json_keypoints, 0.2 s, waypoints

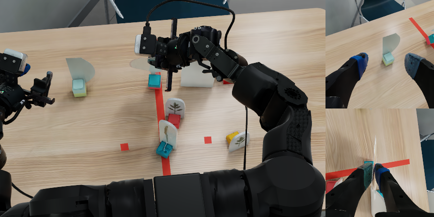R 436 0 185, 36 53 -77, 93 -19 31, 1. L 412 258 219, 79 -40 -47, -45 -89 0, 51. Camera -154 39 1120, 44 -5 -90, -11 -99 0
{"right": {"points": [393.1, -62.8, 277.2, 426.6, 2.3, 181.5, 446.1, -1.6, 188.0]}, "left": {"points": [317.5, 306.5, 275.7, 395.8, 227.0, 219.2, 427.9, 290.0, 219.2]}}

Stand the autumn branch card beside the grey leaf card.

{"right": {"points": [400.0, -67.5, 272.9, 431.4, -1.6, 175.6, 467.7, -9.2, 190.2]}, "left": {"points": [317.3, 306.2, 275.8, 395.7, 226.6, 219.4, 427.9, 290.2, 219.4]}}
